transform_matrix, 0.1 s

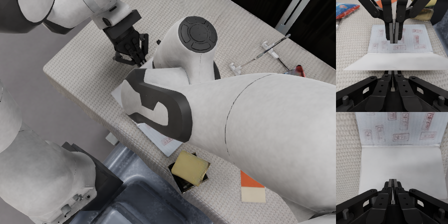R 364 223 127, 4 34 -94, -99 11 0, 2. L 373 288 91, -8 -70 -71, -99 11 0, 1. Camera 107 -23 828, 26 21 -94, 63 -78 0
right matrix: -0.109 -0.993 0.037 0.364 -0.934 0.115 0.339 0.223 -0.341 0.003 -0.940 0.127; gripper: 0.002
left matrix: -0.078 -0.994 -0.081 0.373 -0.703 0.113 -0.702 0.288 0.707 0.002 -0.707 0.091; gripper: 0.001

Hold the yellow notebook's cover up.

right matrix: -0.112 -0.993 0.033 0.365 -0.932 0.116 0.343 0.224 -0.345 0.008 -0.939 0.126; gripper: 0.000
left matrix: -0.077 -0.994 -0.081 0.371 -0.702 0.112 -0.703 0.287 0.708 0.003 -0.707 0.090; gripper: 0.000
